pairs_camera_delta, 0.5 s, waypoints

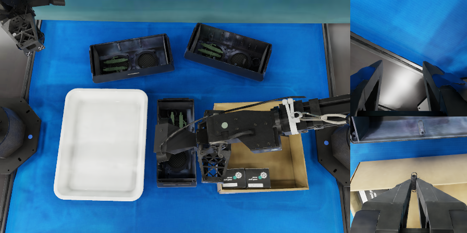R 88 85 726, 7 29 95, 6 -96 28, 3. L -353 -191 780, 2 30 95, 49 83 -27, 40. Camera 823, -2 -29 -96

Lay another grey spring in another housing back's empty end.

R: position x=-85 y=+10 z=-6 rotation rx=-0.1 ry=-4.0 rz=-2.3 grip=-3 | L: position x=+0 y=+0 z=+1 rotation rx=+0.0 ry=-0.3 rz=+0.1
